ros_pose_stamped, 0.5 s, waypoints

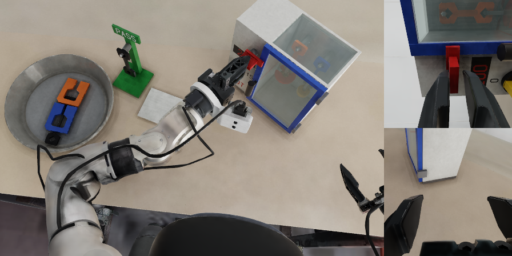R 276 -243 110, 81 45 -38, 54 -82 20, 70. L 403 -1 165, 83 -56 -3, -1 3 -100, 14. Camera 72 32 681, 34 7 -94, 19 -98 0
right_pose: {position: {x: 0.2759, y: -0.2428, z: 0.1102}, orientation: {x: -0.778, y: -0.293, z: -0.551, w: 0.079}}
right_gripper: {position: 0.0701}
left_pose: {position: {x: 0.4026, y: -0.0007, z: 0.1655}, orientation: {x: -0.328, y: 0.637, z: -0.614, w: 0.333}}
left_gripper: {position: 0.0137}

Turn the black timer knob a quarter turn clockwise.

right_pose: {position: {x: 0.2759, y: -0.2431, z: 0.1104}, orientation: {x: -0.778, y: -0.292, z: -0.551, w: 0.079}}
right_gripper: {position: 0.0700}
left_pose: {position: {x: 0.4017, y: 0.0044, z: 0.1680}, orientation: {x: -0.332, y: 0.632, z: -0.614, w: 0.338}}
left_gripper: {position: 0.0226}
